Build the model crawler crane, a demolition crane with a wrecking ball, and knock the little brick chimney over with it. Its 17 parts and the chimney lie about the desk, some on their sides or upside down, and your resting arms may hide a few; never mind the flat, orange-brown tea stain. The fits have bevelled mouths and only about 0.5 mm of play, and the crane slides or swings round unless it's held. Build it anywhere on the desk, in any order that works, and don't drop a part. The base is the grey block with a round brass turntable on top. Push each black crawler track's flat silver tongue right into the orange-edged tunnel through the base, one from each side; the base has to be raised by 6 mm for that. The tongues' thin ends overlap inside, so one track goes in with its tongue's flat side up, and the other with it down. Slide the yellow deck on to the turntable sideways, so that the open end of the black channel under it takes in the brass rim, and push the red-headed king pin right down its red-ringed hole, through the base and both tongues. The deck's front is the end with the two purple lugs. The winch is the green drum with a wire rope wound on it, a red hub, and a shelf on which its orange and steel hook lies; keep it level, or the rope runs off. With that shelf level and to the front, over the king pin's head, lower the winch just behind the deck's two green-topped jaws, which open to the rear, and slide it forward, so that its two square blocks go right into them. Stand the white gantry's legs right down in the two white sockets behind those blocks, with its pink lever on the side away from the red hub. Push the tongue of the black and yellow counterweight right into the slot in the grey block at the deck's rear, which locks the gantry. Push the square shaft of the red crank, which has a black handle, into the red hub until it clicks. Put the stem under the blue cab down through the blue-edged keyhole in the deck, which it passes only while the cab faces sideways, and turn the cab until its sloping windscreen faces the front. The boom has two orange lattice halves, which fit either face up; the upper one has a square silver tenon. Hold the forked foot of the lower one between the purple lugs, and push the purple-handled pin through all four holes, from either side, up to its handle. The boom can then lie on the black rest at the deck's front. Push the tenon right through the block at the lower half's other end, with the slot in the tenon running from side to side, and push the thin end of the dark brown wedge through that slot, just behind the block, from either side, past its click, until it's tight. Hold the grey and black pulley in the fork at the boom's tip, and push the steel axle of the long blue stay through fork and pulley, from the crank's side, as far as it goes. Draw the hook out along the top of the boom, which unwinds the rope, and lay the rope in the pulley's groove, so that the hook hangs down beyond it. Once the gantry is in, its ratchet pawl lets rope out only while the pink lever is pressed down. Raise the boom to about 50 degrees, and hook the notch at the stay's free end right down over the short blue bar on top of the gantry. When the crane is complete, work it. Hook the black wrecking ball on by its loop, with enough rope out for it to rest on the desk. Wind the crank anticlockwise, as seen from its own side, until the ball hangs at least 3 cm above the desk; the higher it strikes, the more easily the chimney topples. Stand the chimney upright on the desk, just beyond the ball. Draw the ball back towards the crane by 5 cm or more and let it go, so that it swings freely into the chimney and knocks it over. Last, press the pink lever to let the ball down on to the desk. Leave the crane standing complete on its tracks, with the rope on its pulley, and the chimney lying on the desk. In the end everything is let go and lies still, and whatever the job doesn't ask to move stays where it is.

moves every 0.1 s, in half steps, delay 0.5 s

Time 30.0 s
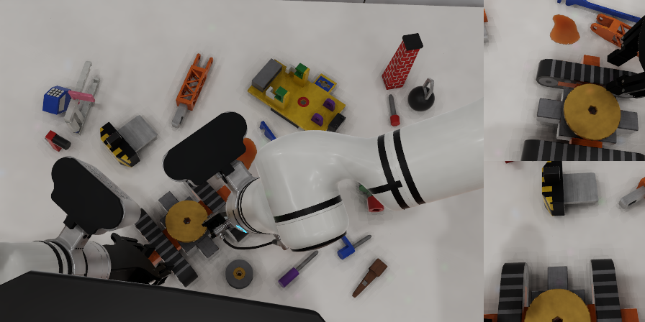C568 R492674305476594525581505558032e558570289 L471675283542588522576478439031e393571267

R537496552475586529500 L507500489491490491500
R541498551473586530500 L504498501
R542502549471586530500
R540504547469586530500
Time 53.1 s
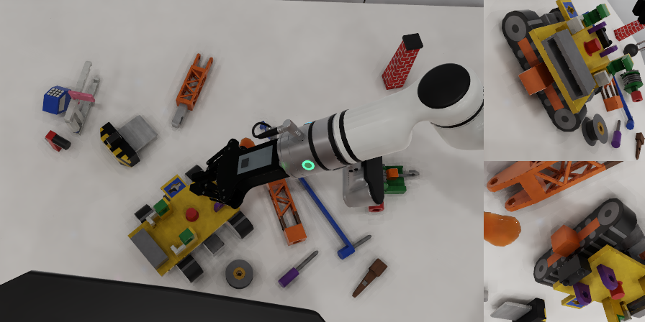C568 R482655312426566494487477404000e573573281 L483676268573552544561421492000e389594215

R484506486493516446500
R486520469501518447500
R487530459508518449500
R492552435517514458500
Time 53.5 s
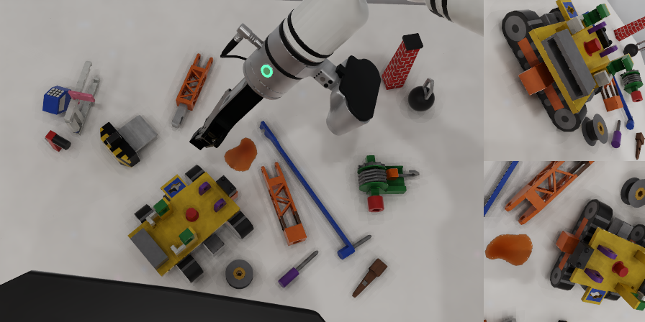C568 R482651319452586482464463414000e548557291 L483676268573552544561421492000e389594215

R494570418524510469500
R497560430516500484500
R494546465514496496500e457488475
R498526486508498499500e472494483
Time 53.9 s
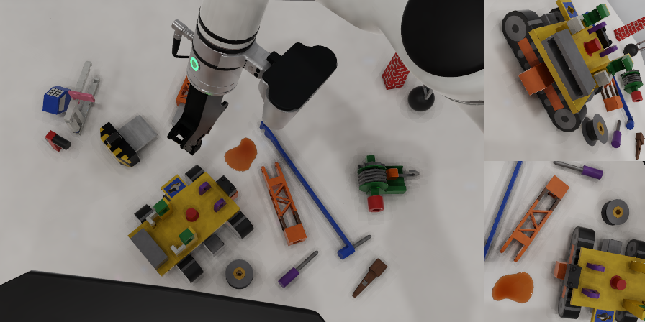C568 R481655315485598486438480424000e527552289 L483676268573552544561421492000e389594215

R493506489
R496498502
hold
hold
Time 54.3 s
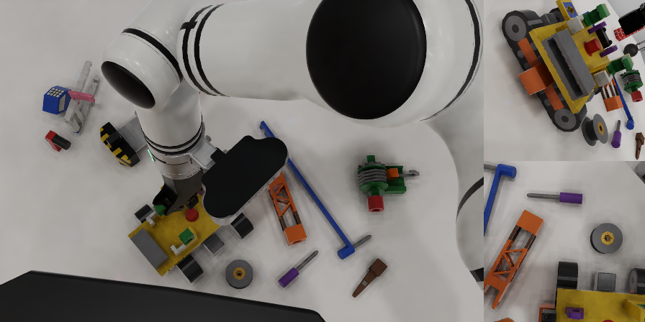C568 R482668303500600500432500427000e516547284 L483676268573552544561421492000e389594215

hold
R500504502
R500508502
R500510500
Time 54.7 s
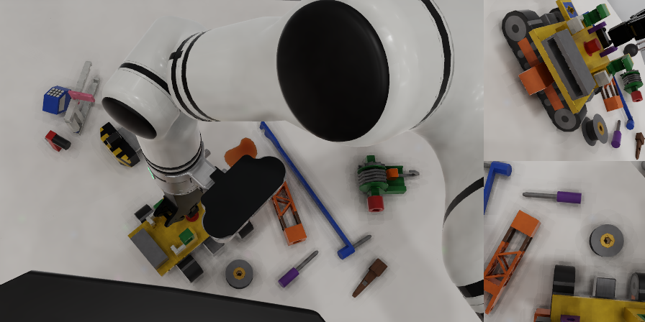C568 R481668301500600500433500426000e514547283 L483676268573552544561421492000e389594215

R502510498
R502510500
R500512500
R500512500
R502512498
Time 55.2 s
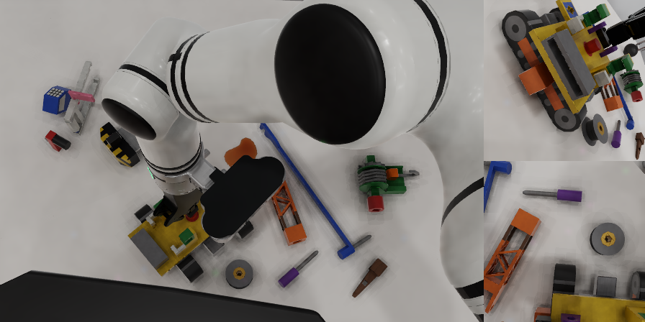C568 R480669301500600500433500426000e514547283 L483676268573552544561421492000e389594215

R502510498
R502510498
R502510500
R502512500
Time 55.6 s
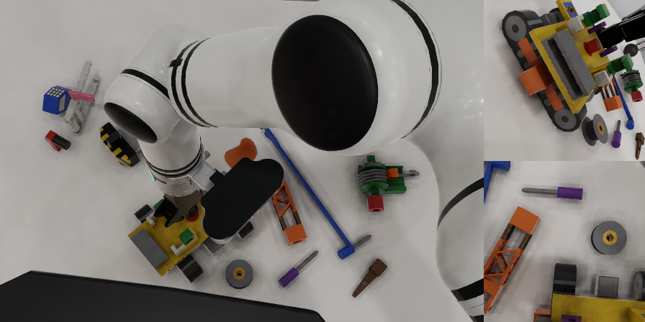C568 R480671301500600500433500426000e513549283 L483676268573552544561421492000e389594215

R502508498
R500500500
hold
hold
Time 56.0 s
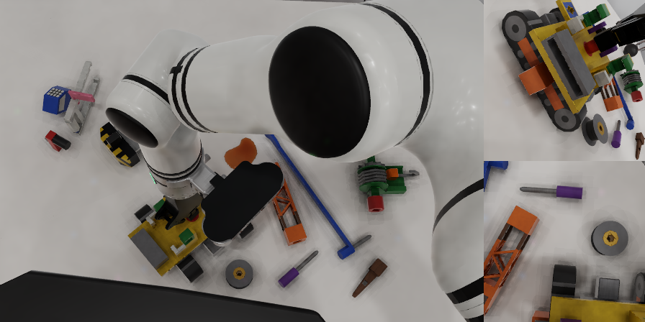C568 R480673301500600500433500426000e513550283 L483676268573552544561421492000e389594215

hold
R502478500 L501456526502502502524
R502454500 L502414552503502506524
R502432536501502510500 L508396564506506513519
R508424565502502520500 L513408553505512522500
R535422586507504525500 L533418554508526533500
R553424584510504529500 L553424556511538541500
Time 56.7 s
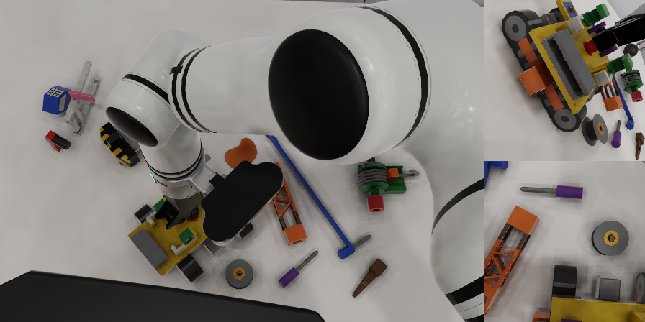C568 R481672301500600499433500426000e515549283 L484673269573553544562422492005e388594215

R580432575514506529500 L564444544512540547500e570534687
R597438564516508528500 L562470530513536553500
R611448549517510522500e633448481 L571488519513540555500
R616456542520512518500e623456468 L577494523515546557500
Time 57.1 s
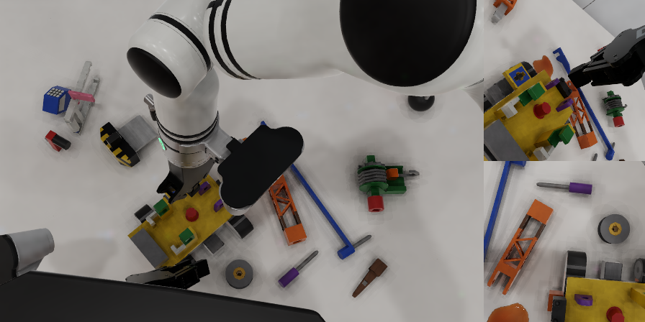C568 R482660308491600500434494425000e524540286 L485656282568560542570430485024e387592219

R614464526522510511500 L577524502509552555500e663424641
R624472521523508505500 L577552484503556554500e661420595
R620494493519508494500 L557576469499542538500
R613512472520506485500 L546590452497528525500
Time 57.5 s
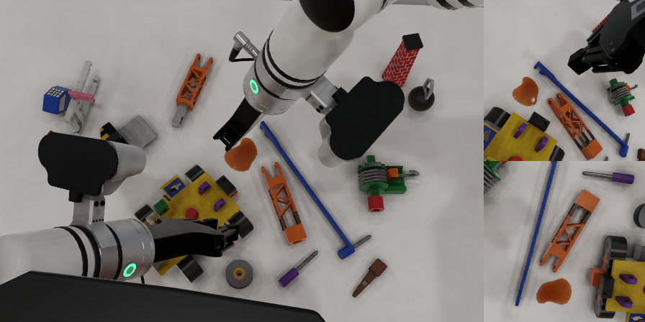C568 R501646322471595511435489425000e553529288 L496648292548582530584465459024e406594255

R561532442516498482500 L527602438496516515500e563504490
R522550431512496480500 L524600436499510506500e547506488
R486534453505494489500e413522529 L516554466
R486512482500494496500e481512508 L513512488
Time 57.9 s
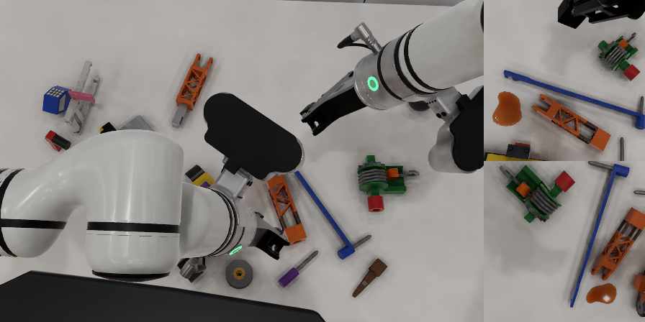C568 R527643324471592527430498429000e566522283 L509658291525595521572496431024e433585277

L504498503
hold
hold
hold
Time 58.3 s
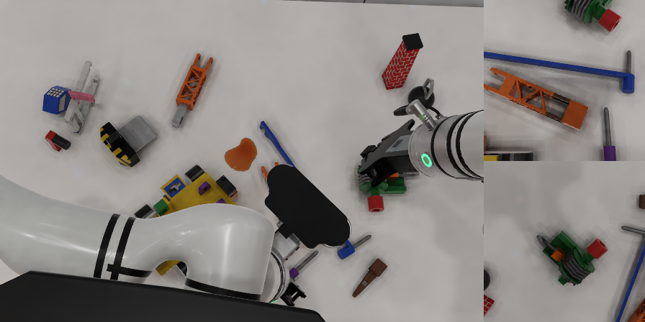C568 R536651312482592533432513428000e554519284 L512677279519597517566501425024e445585276

hold
L502516502
L502528504
L502532500
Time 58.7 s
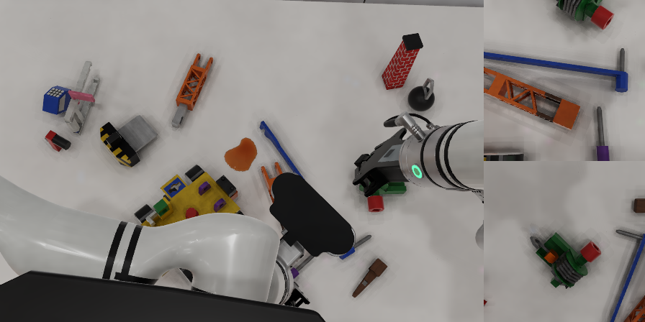C568 R536651312482593533432513428000e553520285 L513677280519597517566500425024e446586275

L504524500500498498500e513488506
L502520498e513480510
L503510506
L501510506
L500514500
L501516496
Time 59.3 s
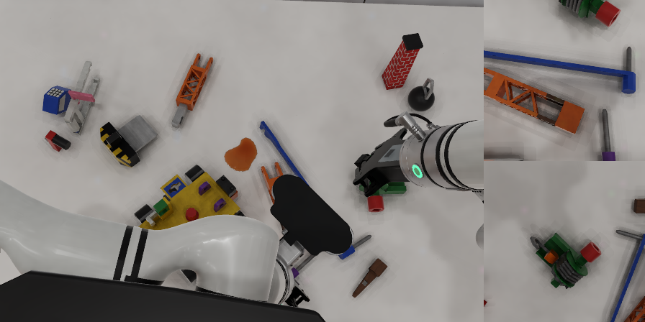C568 R536651312482593533432513428000e553520285 L513683280519597517567500426024e447587274

L502514498e515486504
L500510498e515480508
L502500504500502500482
L499500504500500502482
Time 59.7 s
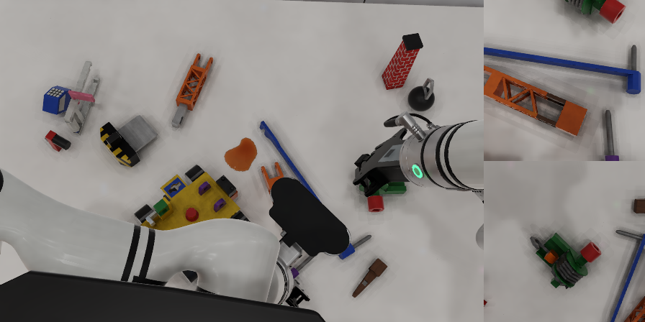C568 R536651312482593533432513428000e553520285 L514685282520596518567500426024e448585275

L498500502500500502489
L498500498500500500494
L500500496500500500494
L498500498500500500494
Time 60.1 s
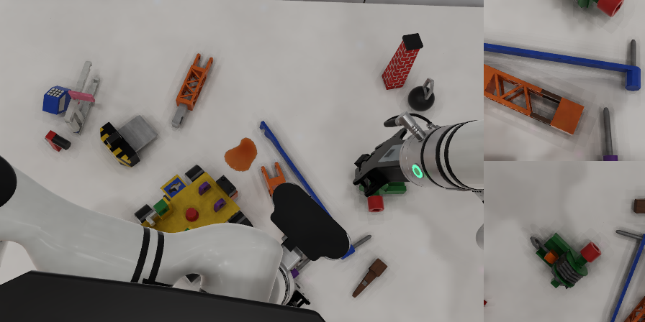C568 R536651312482593533432513428000e553520285 L514687281520596517567500425017e450583276

hold
hold
hold
hold
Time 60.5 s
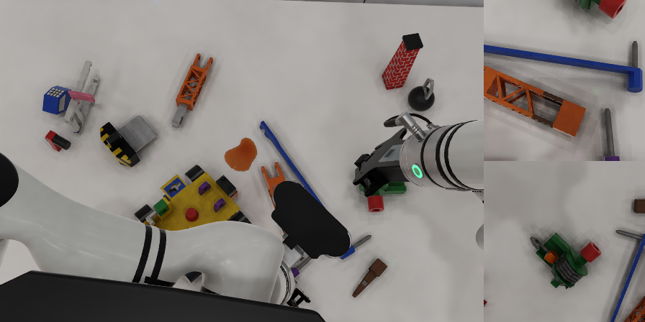C568 R536651312482593533432513428000e553520285 L514687281519596518567500426012e450583276

L498476500
L498454502
L475424513
L450404518e458414550
R473532493500518528539 L422408534e436404548
R444562489499536557539 L409418544
R451590476498550545530 L395432543
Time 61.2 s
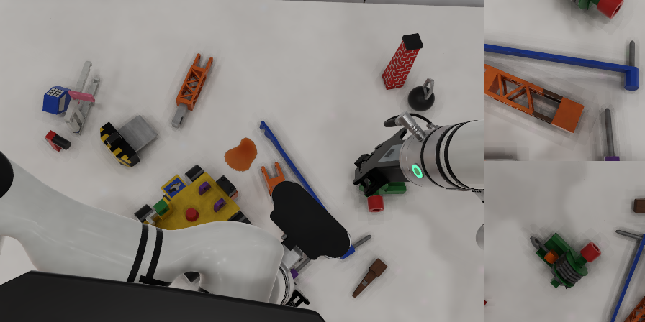C568 R536651312482593533432513428000e554521285 L514682281520596517567500426012e448579278

R444604471495554525510 L390440542
R427598463496544497500 L386450542
R437590466499540474500e315598505 L384456543e391418479
R456552473499518480500e378554493 L388494538e406444471
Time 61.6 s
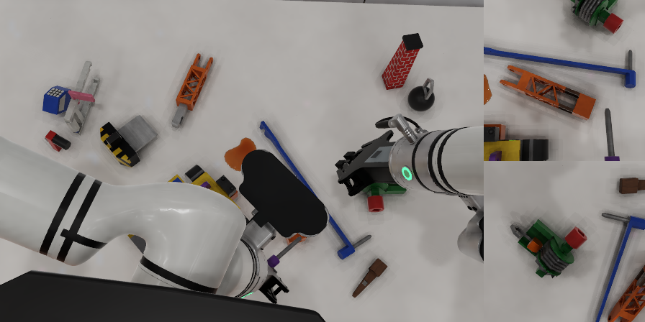C568 R528656312467587537423498436029e556531288 L501665284520597517566500425012e436566285

R487522475497502492500 L398526541
R505504495 L442524521
L481506510
L504498501
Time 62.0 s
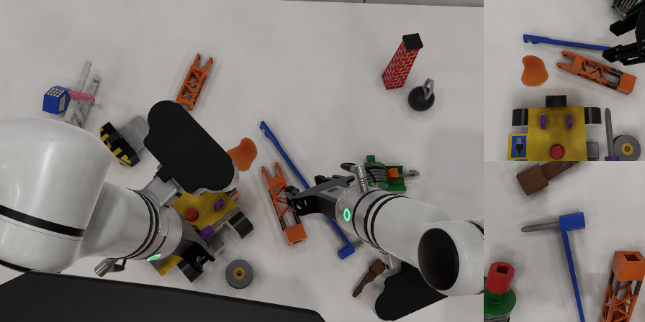C568 R516673310481585548405497468038e550553292 L479655290520597517565500424012e416554284

hold
hold
hold
hold
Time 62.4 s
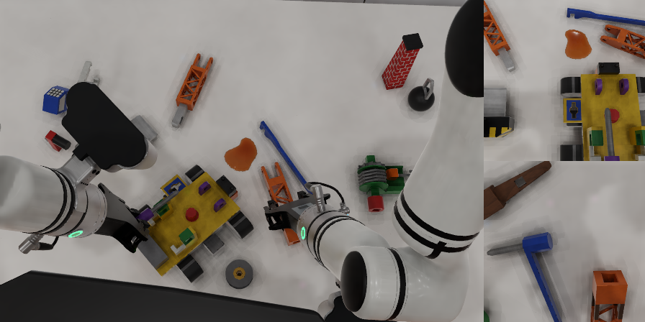C568 R514676307484587547405499469038e539558292 L466658295519597518567500426012e404549280

R499514506
R497526508
R497530504
R498526498
R498520500
R498516498
R498514498
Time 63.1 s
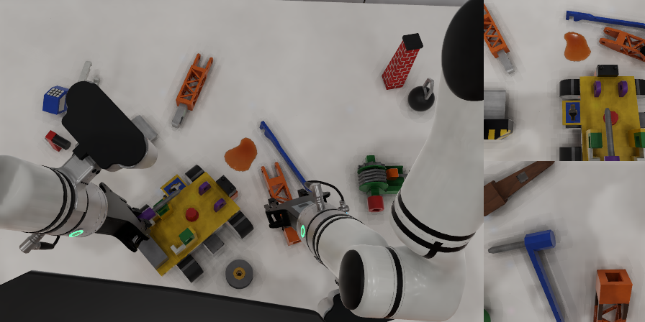C568 R515678309484586548405500469038e539560291 L466658295519596518567500426012e404550280

R498514498
R498512498
R498512498
R500512498
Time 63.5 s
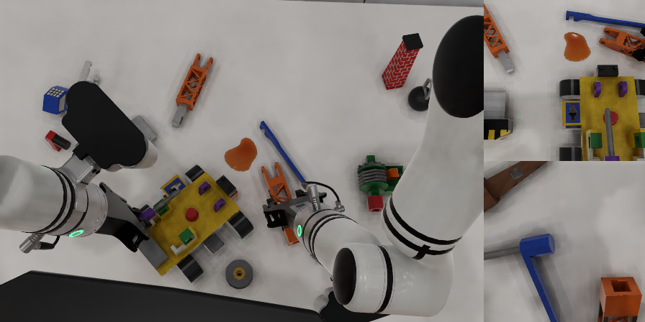C568 R514682310484586548405500469038e539563291 L466658295519596518567500426012e404550280

R500508498500498500478
R500504496500498500478
R500502498500500500485
R500500498500500500490
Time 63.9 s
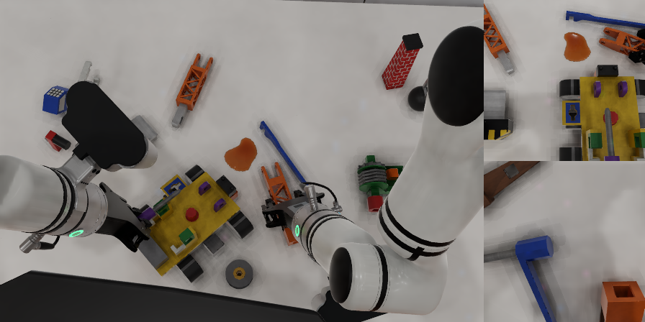C568 R514684310484586548405500469038e539565290 L466658295519596518567500426012e404550280

R500500498500500500490
R500502498500500500490
hold
hold
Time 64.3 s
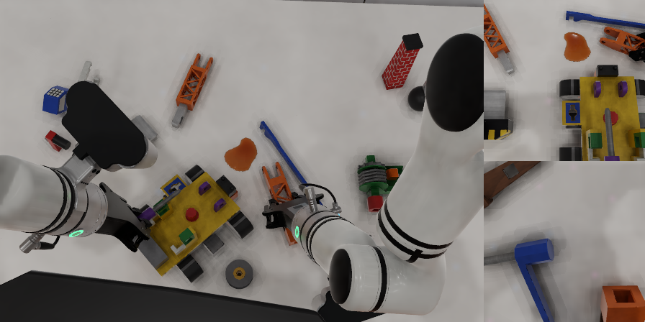C568 R514685310484586548405500469027e539566290 L466658295519596518567500426012e404550280

hold
hold
R500480498 L506496530508544497490
R500458498 L508496549511576495490
R499466506 L505490556511550493490
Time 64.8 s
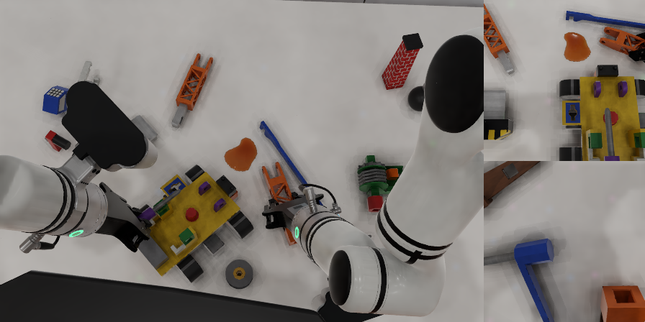C568 R514685310484586548405500469027e539565290 L466658295519596518567500426012e404549280

R492442517500476502490 L506498550513544490490
R491454511498476502490 L503508538513542494490
R493430527500468504490 L499514540511538495490e492524497
R491452509499474504490 L506514533511542495490
R491448527505454493490 L507520539515546492490
R490472513503462492490 L501524526513542492490
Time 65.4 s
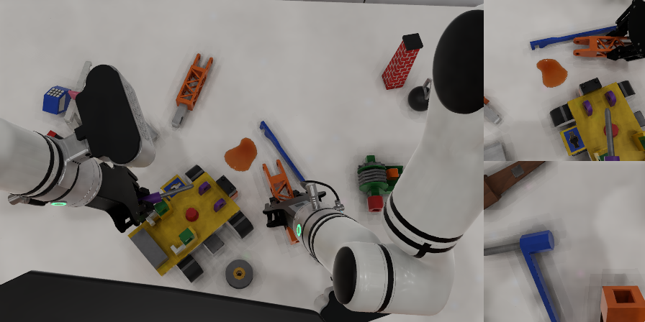C568 R513678308480587545408499461027e540558291 L468658303532594514523507403012e403546279

R485456528507450489490 L497532527511542493490
R487472510501460492490 L502526520511540495490
R489466528506450487490e519458492 L505538526515542492490
R491482509505462489490 L506534519515542492490
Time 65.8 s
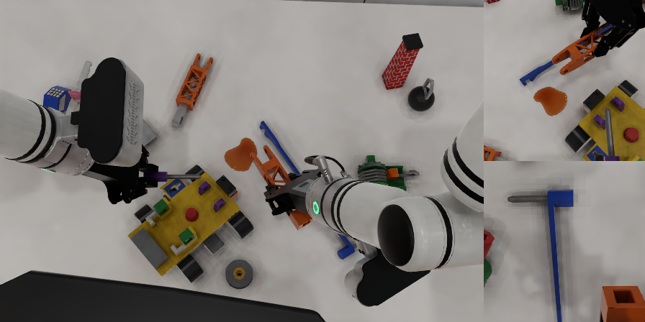C568 R511669310470588537421499439027e546545292 L469659313540590514488521403012e401552278

R489472526508452487490 L505542526515542490490
R491484507503462490490 L512534517515540490490
R491478525508452483490 L519536504509526491490
R484480514507426473490 L526536495511528493490
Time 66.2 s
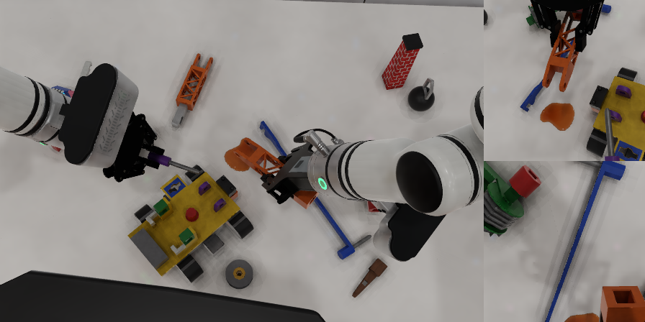C568 R508663313466590528445506416027e549537291 L469663321548587511457535417012e400565276

R482478531508414469490 L518522496505516495490
R495492527504418465490 L515508492
R500524514497426460490 L508500497
R495546507495436456490e390564506 L504500498
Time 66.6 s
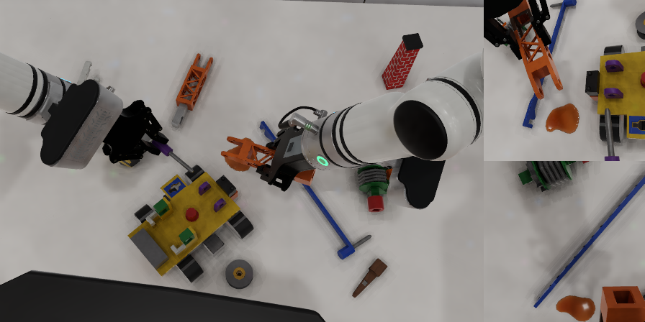C568 R506660315466592521476513404027e551534290 L470670326556583508439547436012e407576275

R490542483494462470490e409540499
R482526468495486491490 L504500498
R498512480498496496490
R501502496
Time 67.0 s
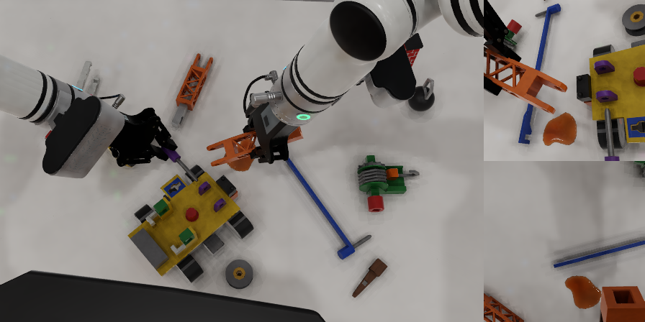C568 R503657323481598509539516409027e549537291 L472673326558581506436550441012e412580276

hold
hold
hold
hold
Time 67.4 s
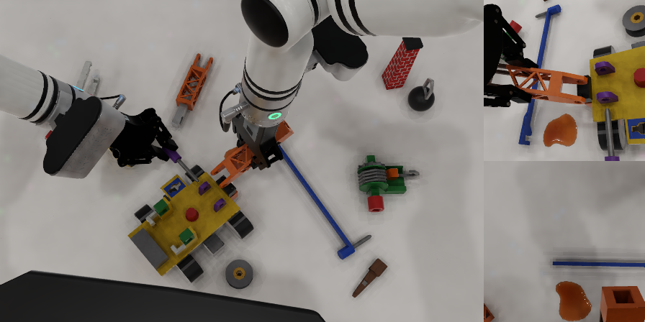C568 R501663320493600503556507417027e538544292 L472673326558581506436550442012e412580276

hold
hold
hold
hold
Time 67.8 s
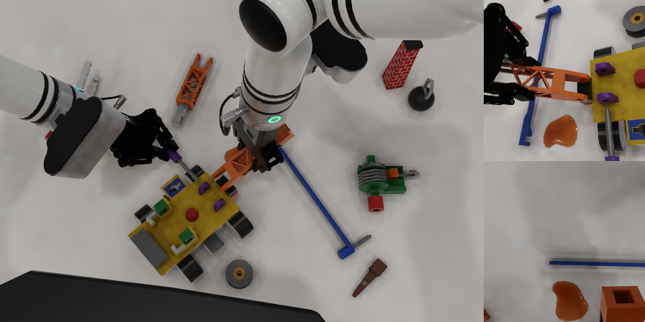C568 R501663319493600503556507417027e537544292 L472673326558581506436550442012e412580276

R500502496
R499504492498502502490
R497502492
R499502492
R497504488
R499502492
R499502494
R501504492
R499502492
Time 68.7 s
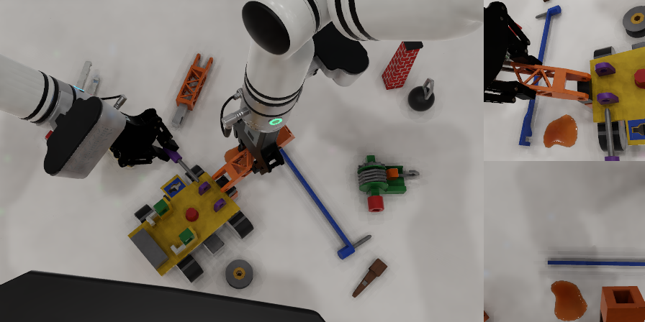C568 R501664318492600503555507417027e538543292 L472673326558581506436550442012e412580276

R496502499496490497490
R492502503493484495490
R491506495491486495490
R491508489493490495490
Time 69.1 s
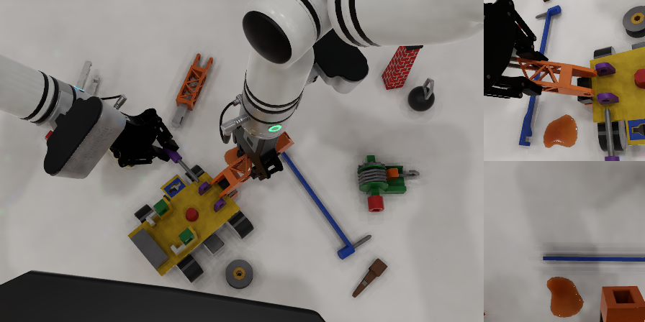C568 R501664317492600503555507417027e538543292 L472673326558581506436550442012e412580276

R487508490496494497490
R486508488496496500490
R484506488496496500490
R489506493496494499490
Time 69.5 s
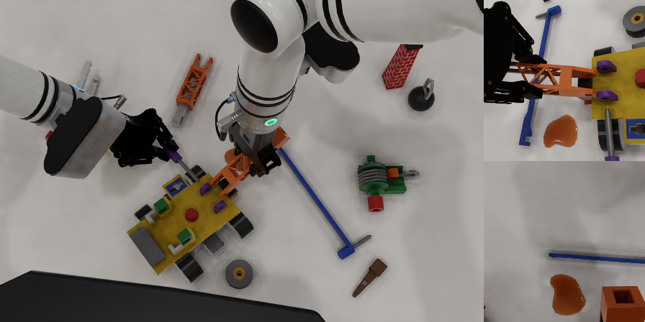C568 R500664318495600500562503422027e536546291 L472673326558581506436550442012e412580276

R487506494496494499490
R493504493
R497502494
R500502496
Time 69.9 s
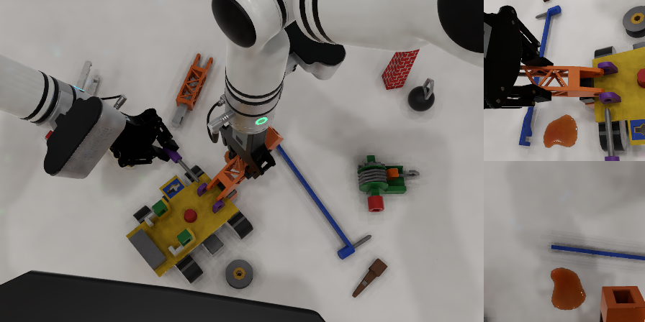C568 R499665317496600498565501424027e533549291 L472673326558581506436550442012e412580276

R498502496
R497502494
R500500496
hold
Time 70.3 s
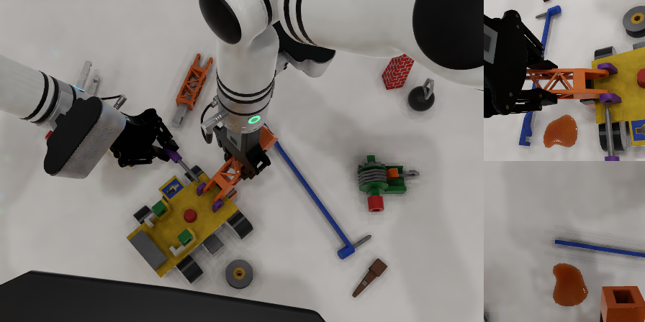C568 R497666317497600497567499425027e531551290 L472673326558581506436550442012e412580276

hold
hold
R498500498 L501500496500502500490
R496500497 L505500493500504500490
